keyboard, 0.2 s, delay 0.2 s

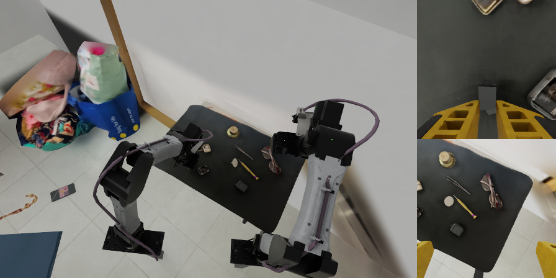R 277 606 351, 4 88 48, 100 1 -10, 94. L -63 899 436, 10 98 17, 88 0 -48, 13. Camera 930, 2 85 53, 100 -2 0

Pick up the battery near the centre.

L> d4 r5 s6 i3 e5 l5 x6
